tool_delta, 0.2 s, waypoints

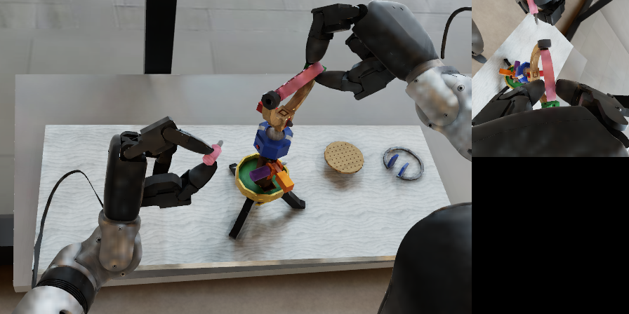R 157 465 508, -68 73 3, -53 -52 67, 11, tips -18 90 121, -16 109 113, -53 60 56. L 42 516 410, 95 -21 23, -29 -87 39, 11, tips 1 73 125, 0 91 128, 42 40 58. Camera 780, 11 78 62, 99 -14 0

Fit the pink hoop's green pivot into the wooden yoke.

R509497503500490493489t500500500i500500500m500500500 L510493495519509506489t500500500i500500500
